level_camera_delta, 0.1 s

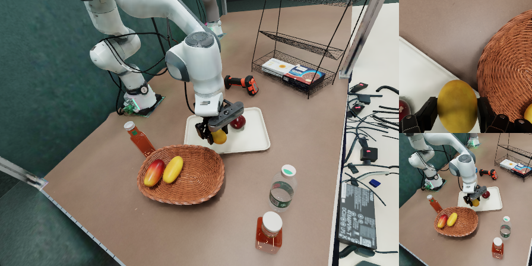R -38 513 437, -1 100 0, -82 -1 -57, 54. Camera 635, -16 73 67, 98 21 0

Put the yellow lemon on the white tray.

R541511510498499503459
